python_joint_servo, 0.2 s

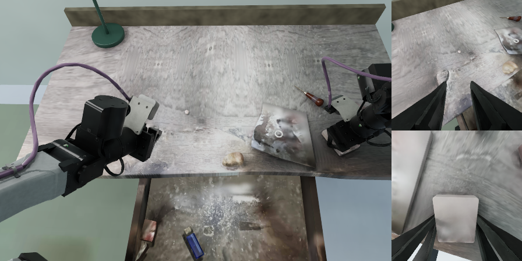R joints 4 114 70 -38 -4 -23, 383 -313 14, 16 7 -98, 46 -89 1, 60. L joints -27 81 40 -2 0 0, 339 182 117, 66 -32 -68, -44 -90 -1, 41. Camera 19 29 672, 50 7 -86, 5 -100 -5
right.servo_j([0.065, 1.985, 1.230, -0.656, -0.064, -0.407])
right.gripper.move(0.060)
left.servo_j([-0.463, 1.406, 0.697, -0.041, -0.008, 0.000])
left.gripper.move(0.041)

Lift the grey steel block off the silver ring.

right.servo_j([0.067, 1.988, 1.235, -0.639, -0.074, -0.403])
right.gripper.move(0.019)
